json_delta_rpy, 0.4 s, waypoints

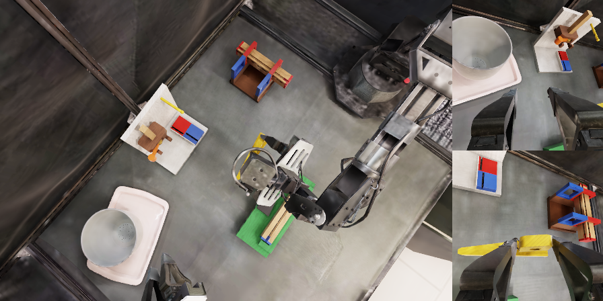R 118 -103 151, 74 -24 -63, 9 -89 44, 37. L 121 203 199, 76 -33 -56, -6 -90 44, 36. Camera 97 35 766, 12 -14 -98, -77 -64 0

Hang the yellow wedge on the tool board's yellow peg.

{"right": {"position": {"x": 135.2, "y": 56.5, "z": 12.6}, "rotation": {"roll": -20.0, "pitch": -2.8, "yaw": 0.6}, "grip": 0.00}, "left": {"rotation": {"roll": -0.1, "pitch": 0.0, "yaw": 0.1}, "grip": 0.57}}
